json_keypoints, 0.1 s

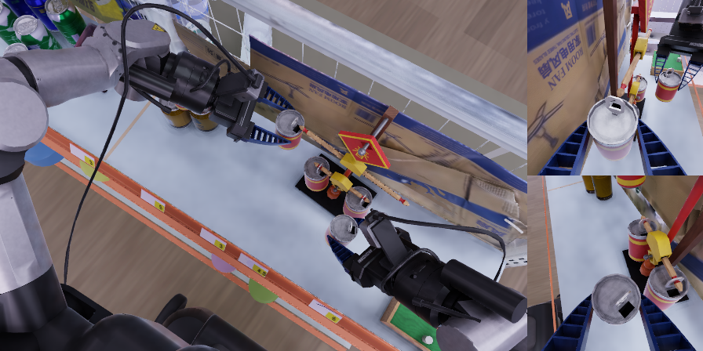R 373 -70 115, 21 71 -67, 94 -33 -6, 52. L 472 118 193, 23 -90 -38, -97 -25 0, 52. Camera 201 4 843, 25 15 -96, 52 -85 0
{"right": {"points": [347.6, -155.9, 195.5, 338.9, -58.3, 117.6, 406.2, -82.1, 113.0]}, "left": {"points": [444.4, 226.2, 238.3, 437.5, 109.5, 193.2, 506.9, 127.4, 193.4]}}

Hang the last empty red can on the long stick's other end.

{"right": {"points": [349.9, -186.6, 221.9, 363.1, -93.6, 141.2, 415.6, -124.2, 137.5]}, "left": {"points": [444.2, 226.0, 238.3, 442.3, 110.7, 193.2, 501.6, 125.9, 193.4]}}
